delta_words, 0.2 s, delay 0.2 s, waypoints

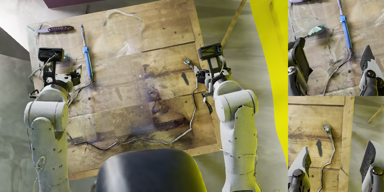R 211 1089 286, -18 72 67, 97 1 25, 77. L -248 1048 268, 2 70 72, 100 0 -3, 78. Camera 1235, 0 99 16, 100 0 0

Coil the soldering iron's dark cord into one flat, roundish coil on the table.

R left 13 down 32 away 8 tipnear 16 ccw 6 tipright 5 close 41 L right 27 down 42 away 21 tipnear 16 ccw 4 tipright 1 close 27
